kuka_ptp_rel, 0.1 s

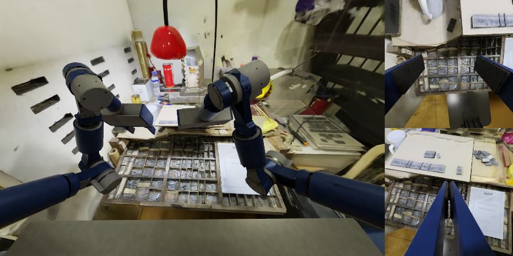R joints -40 118 57 -102 -16 123 23, 515 -21 171, 64 9 -76, 14 -99 0, 1. L joints -137 -104 128 -117 -10 140 -43, 521 209 140, 42 -8 -90, -11 -99 4, 85. Torso joints 385. Base. Head 0 42. Camera 113 -2 513, 75 0 -66, -1 -100 -1

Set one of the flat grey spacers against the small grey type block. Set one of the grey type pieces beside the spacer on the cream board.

R: PTP_REL {A1 0.32, A2 -0.25, A3 0.97, A4 0.47, A5 0.75, A6 -0.76, A7 -0.86}
R: GRIP(0.0)
L: PTP_REL {A1 0.22, A2 0.24, A3 0.00, A4 -0.13, A5 0.33, A6 0.41, A7 -0.42}
L: GRIP(86.0)
